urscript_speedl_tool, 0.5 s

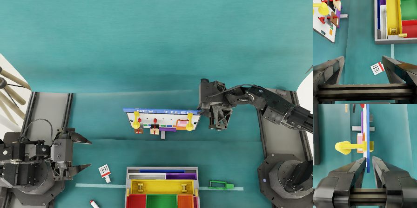R 133 791 343, -56 82 12, 5 -11 99, 9. L -232 790 196, 69 71 14, 3 18 -98, 61. Camera 1031, -2 91 42, 100 2 0

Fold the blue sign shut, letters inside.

speedl(in_tool([0.000, 0.000, 0.000, 0.00, 0.00, 0.00]), a=5) # right
rq_move(255) # right
speedl(in_tool([-0.118, 0.001, 0.080, -0.20, -0.22, -0.07]), a=5) # left
rq_move(0) # left
